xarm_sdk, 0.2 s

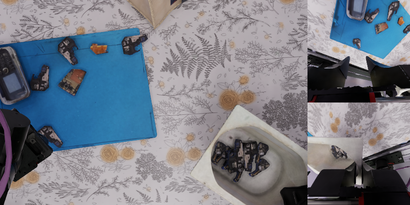R 133 -269 130, 41 2 -91, -55 -79 -26, 12. L 215 227 120, 29 10 -95, 57 -82 9, 55. Camera 307 1 849, -1 -1 -100, 0 -100 1
right.set_servo_cartesian([132.9, -269.3, 130.2, -164.0, -18.2, -39.9])
right.set_gripper_position(118)
left.set_servo_cartesian([215.1, 226.8, 119.5, 174.9, -17.4, 36.3])
left.set_gripper_position(559)

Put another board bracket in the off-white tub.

right.set_gripper_position(0)
left.set_servo_cartesian([242.3, 227.1, 59.5, 172.7, -23.3, 39.3])
left.set_gripper_position(569)
